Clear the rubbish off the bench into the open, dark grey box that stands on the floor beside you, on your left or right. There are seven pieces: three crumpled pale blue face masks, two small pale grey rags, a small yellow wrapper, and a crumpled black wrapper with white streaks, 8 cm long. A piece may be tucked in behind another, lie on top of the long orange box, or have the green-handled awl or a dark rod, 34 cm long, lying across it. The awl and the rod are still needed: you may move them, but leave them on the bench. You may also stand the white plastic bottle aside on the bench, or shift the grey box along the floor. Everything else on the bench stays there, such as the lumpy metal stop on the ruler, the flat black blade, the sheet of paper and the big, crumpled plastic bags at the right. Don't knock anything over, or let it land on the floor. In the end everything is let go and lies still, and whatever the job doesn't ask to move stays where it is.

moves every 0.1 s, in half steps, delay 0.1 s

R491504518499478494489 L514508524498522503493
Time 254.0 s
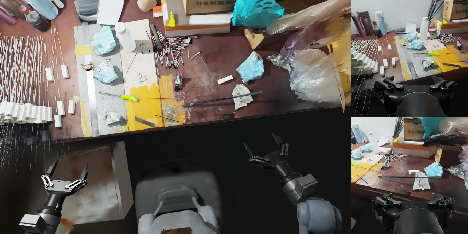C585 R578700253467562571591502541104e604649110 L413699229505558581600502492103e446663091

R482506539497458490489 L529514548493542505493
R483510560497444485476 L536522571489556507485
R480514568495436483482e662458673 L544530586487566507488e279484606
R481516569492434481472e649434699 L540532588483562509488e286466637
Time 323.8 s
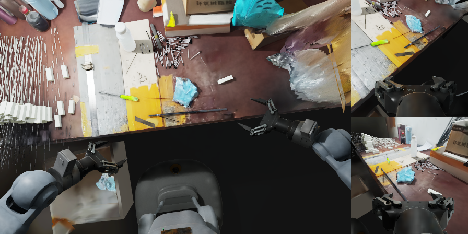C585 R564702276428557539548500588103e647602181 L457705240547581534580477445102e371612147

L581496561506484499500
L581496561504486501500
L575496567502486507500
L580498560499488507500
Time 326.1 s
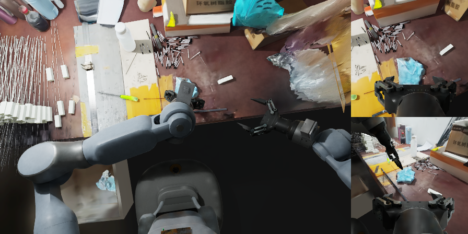C585 R564702276428557539548500588103e647602181 L516715295510590541597499477102e422645229

L501576544
L499576527
L501572511
L503562510e519500508
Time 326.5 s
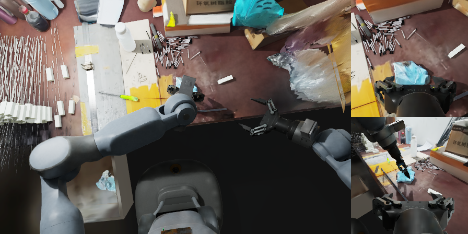C585 R564702276428557539548500588103e647602181 L517730302509590542597500477102e427645231

L500528503500500500478e509482512
L497494498500500503478
L501482496502502501462
L502486494500502500473
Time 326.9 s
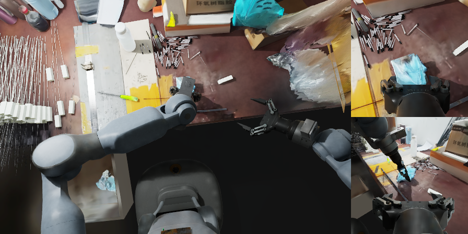C585 R564702276428557539548500588103e647602181 L516733301509590542597501477075e428643232

L501492496500500500461e497476510
L501494498500500500473e499474512
L503494500502502501484
L507494498501502498491
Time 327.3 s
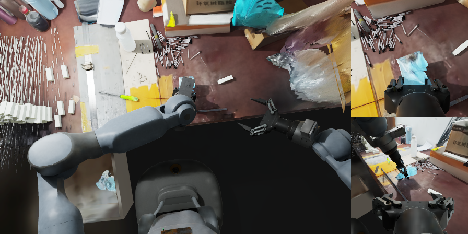C585 R564702276428557539548500588103e647602181 L516732301508590542598501478046e427639233

L505468494500502500491
L501442493500500500491e488464509
L499414492502502497490e472452506
L490406487504504495490
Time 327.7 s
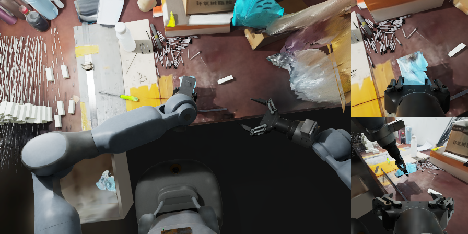C585 R564702276428557539548500588103e647602181 L515722300509590542597501478045e424635234

L482428484504504495490
L479452481502504494490
L488480483
L499490494e491486498
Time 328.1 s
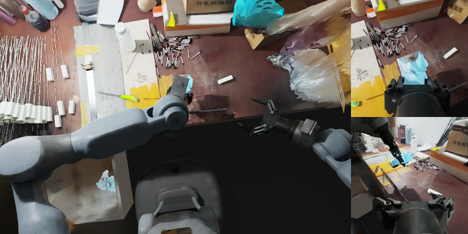C585 R564702276428557539548500588103e647602181 L510711297512589543597498477045e417629232

L507498495e500490503
L504498498
L505500497
L505500497
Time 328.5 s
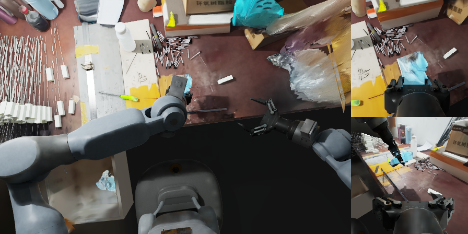C585 R564702276428557539548500588103e647602181 L511711297513589543597498476045e416628232

L504500498
hold
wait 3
L468492485503504492505
L434482471506506487500
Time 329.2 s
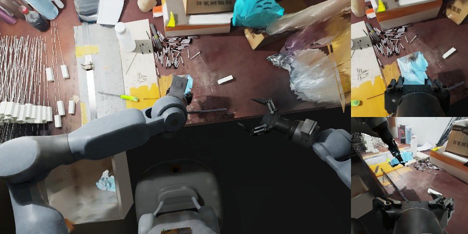C585 R564702276428557539548500588103e647602181 L510710296516588544596495474045e410628227

L389488456504504485500
L386490444505506481500
L376496441505506481500
L380496436505506484500
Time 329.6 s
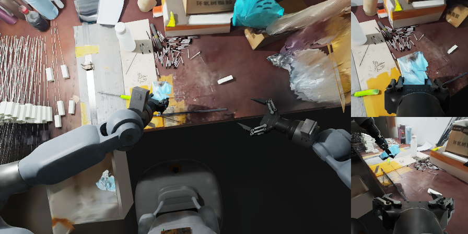C585 R564702276428557539548500588103e647602181 L486707287529583547594484470045e388624206

L380496442504504485500
L388498445503504487500
L387498449501504488500
L389498451500506490500
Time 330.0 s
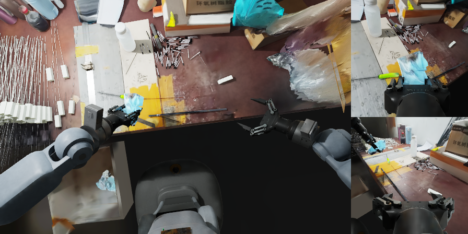C585 R564702276428557539548500588103e647602181 L462705276540578548590475465045e373618177

L385498455499504492500
L381500457498504493500
L379500456495506496500
L375498455494506498500
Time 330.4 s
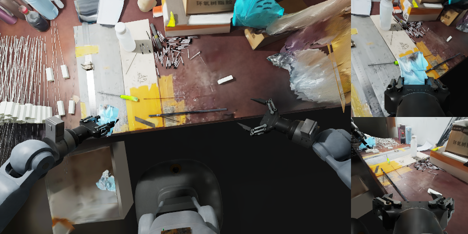C585 R564702276428557539548500588103e647602181 L440705265548576543586469459045e370612156

L376500444491506498500
L376504431488506499500
L392510415484508498500
L401516402480508500500
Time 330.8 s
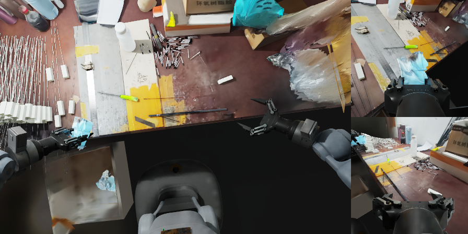C585 R564702276428557539548500588103e647602181 L418705249553578532581463455045e370608144

L423524388476510501500
L441528377474510500500
L466532372473510502500
L480534367472510503500e507468475
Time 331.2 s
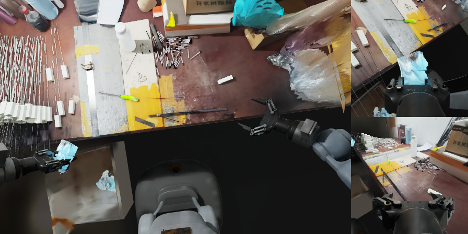C585 R564702276428557539548500588103e647602181 L406711224555583513578455456045e372605136

L494536365473510505500e508462481
L496544362474510507500
L499552369474508507500
L498562376475506509500
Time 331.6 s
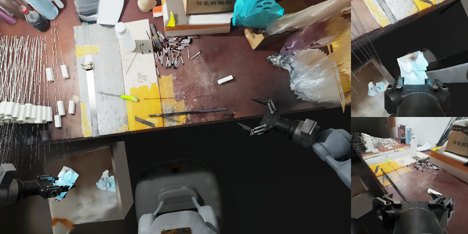C585 R564702276428557539548500588103e647602181 L405720197551586493577451459045e373600133

L491582389481510518500
L488596399486516522500e493498528
L492608420491522521500e487516546
L488618432494524523500
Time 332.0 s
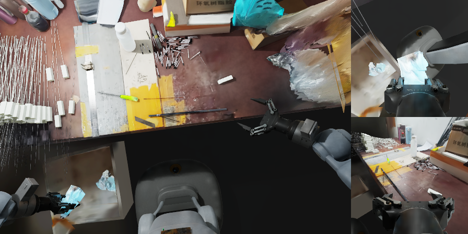C585 R564702276428557539548500588103e647602181 L402740176536591479579459455045e372601137

L484626452500524526500
L479630466503524525500
L479632481505520522500
L475634490507516521500
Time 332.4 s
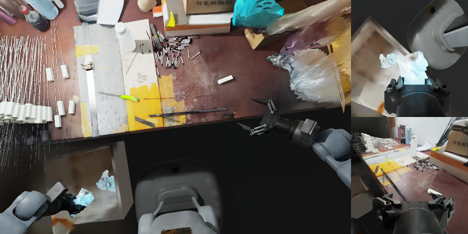C585 R564702276428557539548500588103e647602181 L399767170515596478576474441045e371615148

L471634492506510518500
L468634492506504515500
L463636492506500515500e530608521
L461636492506500515500e540612511
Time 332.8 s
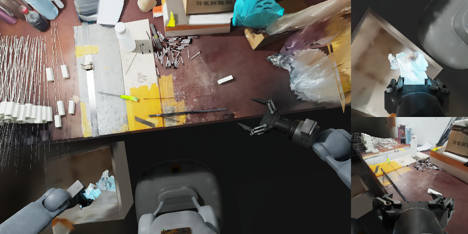C585 R564702276428557539548500588103e647602181 L396796171505598483575486436045e375636158

L461636488507500513500
L458636492506500515500
L455626493505500517500
L455618495506500515500
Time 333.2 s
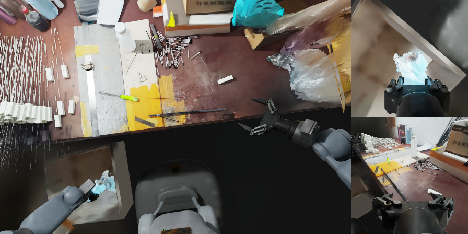C585 R564702276428557539548500588103e647602181 L393824171497599489576495435045e387659161

L455602493506498518500
L455590493507500521500e595592496
L462568493505500517540e586574494
L466550488503498512540
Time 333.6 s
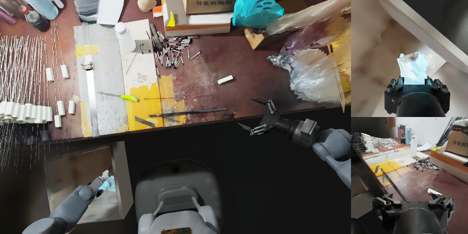C585 R564702276428557539548500588103e647602181 L390844171488599494575505434055e403677163

L465522493503500510540
L475502493499500507530
L482496496499500504518
L492498501502500501508
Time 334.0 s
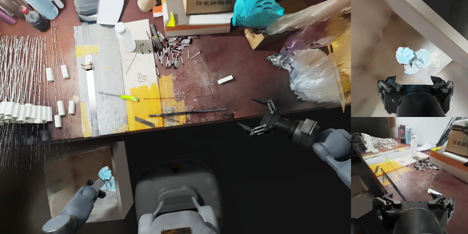C585 R564702276428557539548500588103e647602181 L386846169484599494575508434101e411682163

L492498501
L491498498
L494498498
L498500499
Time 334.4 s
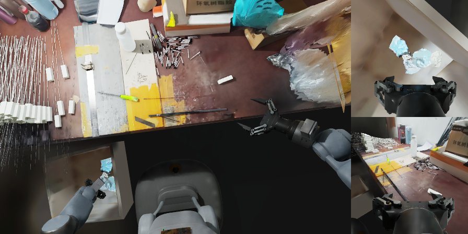C585 R564702276428557539548500588103e647602181 L385846170484599495575509434103e411682163

hold
hold
hold
hold
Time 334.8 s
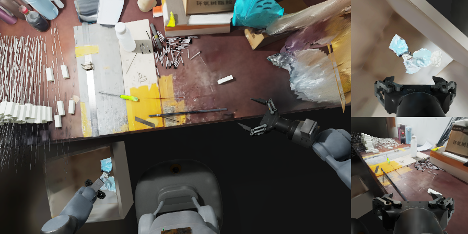C585 R564702276428557539548500588103e647602181 L385846170484599495575509435103e407680162

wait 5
L513476503499498494500
L523454506499496489500
L536430518502496481493
L558422530506498477493
L565404533506498477489
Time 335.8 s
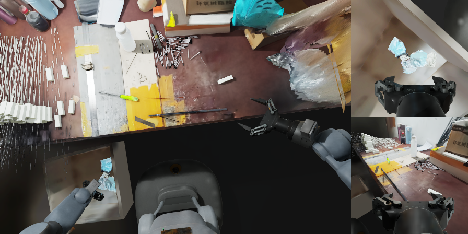C585 R564702276428557539548500588103e647602181 L389833171493600495577502436098e394667159

L571392536506498477492
L576382539509498476489e436404462
L578378536509498476492e448406459
L578376531507498478488
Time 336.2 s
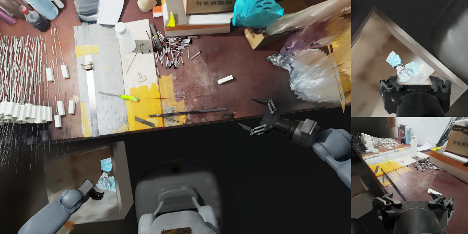C585 R564702276428557539548500588103e647602181 L400810178508600501578494437085e380648153

L575376534506498479492
L571374536506500479488
L566372539506500479491
L558372543506498479488
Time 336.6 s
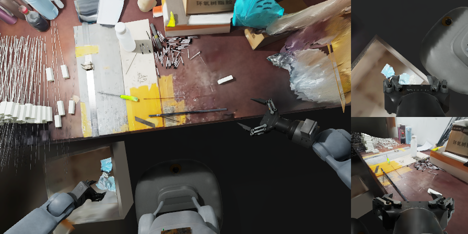C585 R564702276428557539548500588103e647602181 L412784185521598505577486438072e373629148

L555372543503500480492
L547370547498502480495
L544370550495504481500
L535370556495504481500
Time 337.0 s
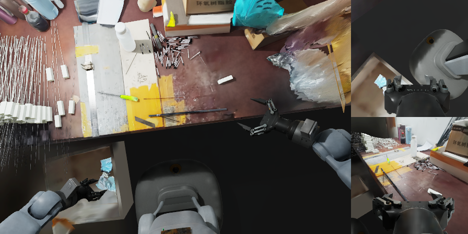C585 R564702276428557539548500588103e647602181 L421758193535594503574474438064e370613146

L531372555494504482500
L521372560497500485500
L521372560500498484500
L519376563506498487500
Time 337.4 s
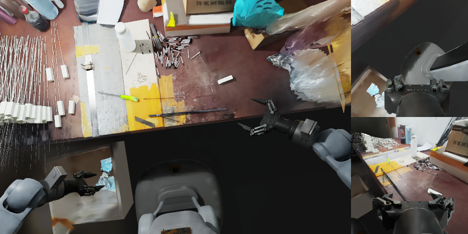C585 R564702276428557539548500588103e647602181 L426731204546589499570463439064e371603143

L522378569510496485500e506450492
L531392580514494486500e504462498
L539410584517494488500
L551428596520492488500
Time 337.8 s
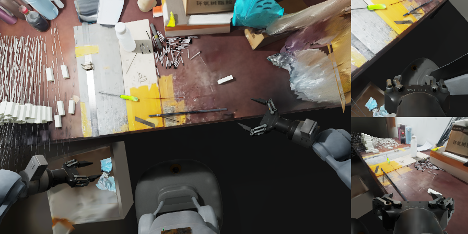C585 R564702276428557539548500588103e647602181 L433708221555583510569461438064e371599142

L552444612523488490500
L563462618525486491500
L564474619525486494500
L570478618522484495500
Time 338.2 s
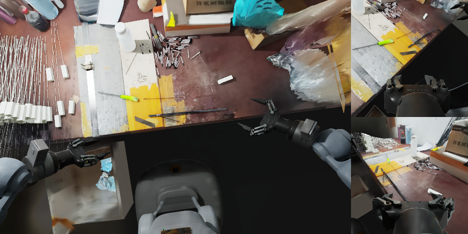C585 R564702276428557539548500588103e647602181 L444701246557576530573469440064e371611146

L570478618521482496500
L570478618518484499500
L568478617517482501500
L566476620517480501500
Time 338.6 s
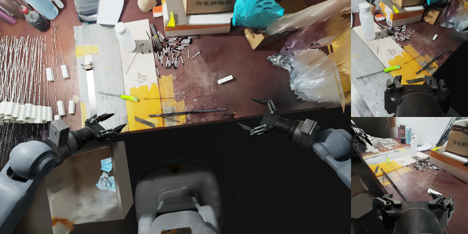C585 R564702276428557539548500588103e647602181 L457697272551571548582477447064e373631159

L565480618513482503500
L564480619513482506500
L563480621512482507500
L564482619509482507500e555530627
